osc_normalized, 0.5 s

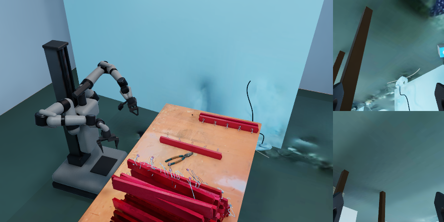R 368 -251 -50, 24 -26 -93, 73 69 -1, 89. L 370 175 -21, 32 17 -93, -51 86 -2, 89. Base. Camera 1188 -1493 1239, -27 78 -56, 95 33 0

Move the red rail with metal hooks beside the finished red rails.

[0.015, -0.061, 0.139, -0.052, -0.042, 0.120, -0.97, 0.007, 0.010, 0.150, 0.036, -0.043, -0.164, -0.98, 0.000, 0.000, 0.000]
